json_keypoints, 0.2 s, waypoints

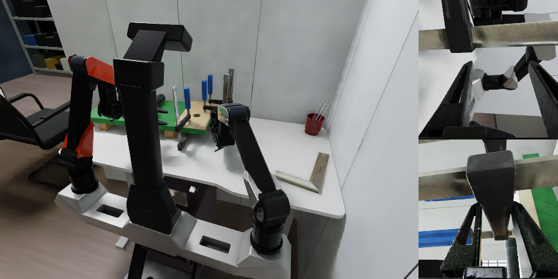R 535 -9 116, 94 32 6, 2 12 -99, 26. L 300 146 167, 26 -96 -14, -10 -18 98, 52. Camera -427 -311 610, 79 28 -55, 34 -94 -1
{"right": {"points": [422.0, -48.3, 109.2, 534.9, -12.3, 138.9, 535.8, -6.6, 93.4]}, "left": {"points": [268.9, 260.2, 184.1, 296.1, 139.2, 202.2, 303.5, 151.9, 131.3]}}

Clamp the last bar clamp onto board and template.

{"right": {"points": [420.7, -52.0, 86.7, 535.0, -15.0, 94.2, 534.0, -13.3, 74.3]}, "left": {"points": [268.7, 260.2, 184.1, 295.9, 139.0, 203.2, 303.4, 152.0, 130.4]}}
